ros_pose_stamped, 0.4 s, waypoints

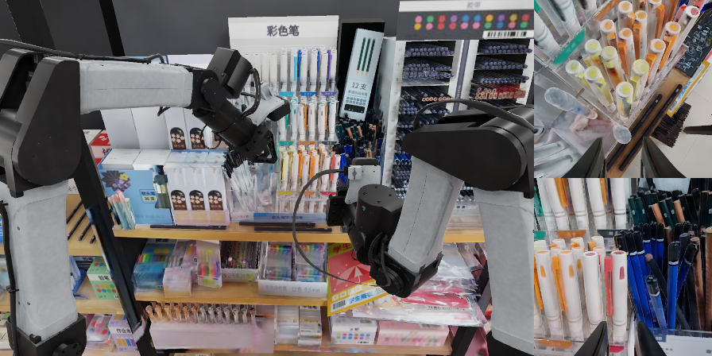R 372 -120 131, 99 13 0, 13 -99 -4, 18. L 406 33 180, 40 -51 -76, -78 -63 0, 24. Camera -251 -6 570, 83 5 -56, 5 -100 -3
right_pose: {position: {x: 0.3723, y: -0.1202, z: 0.1314}, orientation: {x: -0.708, y: -0.030, z: -0.703, w: 0.060}}
right_gripper: {position: 0.0181}
left_pose: {position: {x: 0.4061, y: 0.0331, z: 0.1805}, orientation: {x: 0.847, y: -0.405, z: 0.310, w: 0.151}}
left_gripper: {position: 0.0240}

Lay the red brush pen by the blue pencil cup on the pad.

right_pose: {position: {x: 0.3711, y: -0.1177, z: 0.1055}, orientation: {x: -0.736, y: -0.054, z: -0.673, w: 0.044}}
right_gripper: {position: 0.0191}
left_pose: {position: {x: 0.4088, y: 0.0282, z: 0.1822}, orientation: {x: 0.843, y: -0.406, z: 0.315, w: 0.156}}
left_gripper: {position: 0.0229}
